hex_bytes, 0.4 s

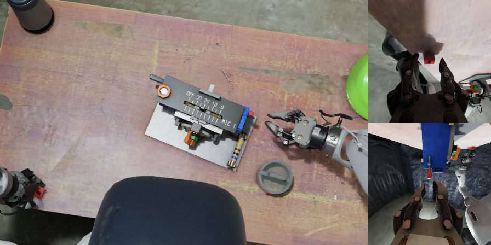R 216 1146 185, -89 27 37, -39 1 -92, 18. L -411 1267 10, 24 97 -11, 46 -1 89, 46. Camera 1303, 0 99 15, 100 0 0

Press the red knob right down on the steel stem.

800800800800800800DCA8008038778008008009C4
